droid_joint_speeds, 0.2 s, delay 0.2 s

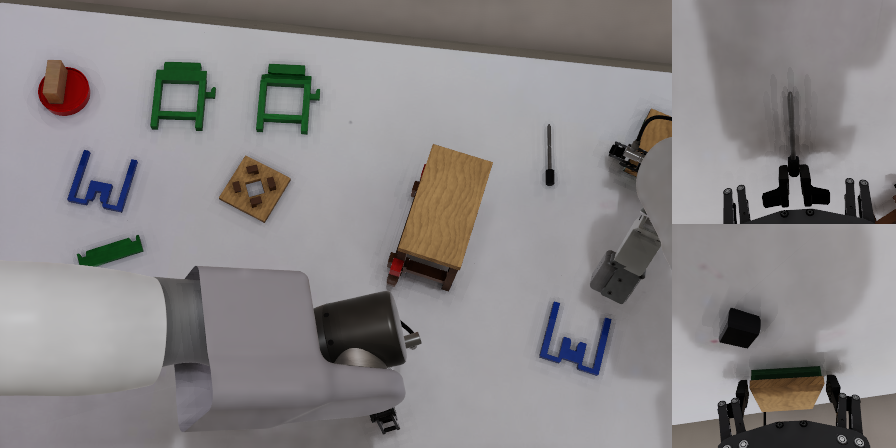R joints 87 23 -126 -45 -34 -23 30, 662 -268 18, 48 -15 -87, 29 96 0, 72. L joints -98 22 119 -102 81 -51 -4, 358 17 30, 7 -16 -99, 92 40 0, 9. Camera 188 36 993, 33 5 -94, 16 -99 0

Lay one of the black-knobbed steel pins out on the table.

[0.00, 0.00, 0.00, 0.00, 0.00, 0.00, 0.00, 0.00, 0.05, -0.25, 0.05, 0.09, 0.28, 0.10, 0.25, 1.00]
